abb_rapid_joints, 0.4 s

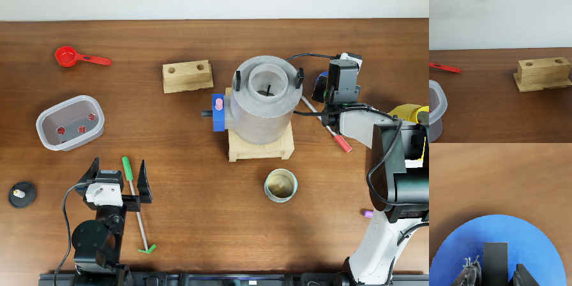R joints 2 118 64 11 15 15, 513 -273 53, 71 -23 -66, -31 -95 -1, 13. L joints -2 1 1 -6 -1 2, 244 240 183, 99 -2 -13, -2 -100 0, 95. Camera 30 33 898, 35 1 -94, 1 -100 -1
T_ROB_R: MoveAbsJ [2.2,118.4,63.5,11.4,14.9,14.7], vmax, fine, tool0;
T_ROB_R: g_MoveTo 12.6;
T_ROB_L: MoveAbsJ [-2.4,1.2,0.6,-6.0,-0.9,1.5], vmax, fine, tool0;
T_ROB_L: g_MoveTo 95.2;

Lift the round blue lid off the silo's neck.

T_ROB_R: MoveAbsJ [2.1,120.6,62.9,14.5,16.3,15.6], vmax, fine, tool0;
T_ROB_R: g_MoveTo 0.0;
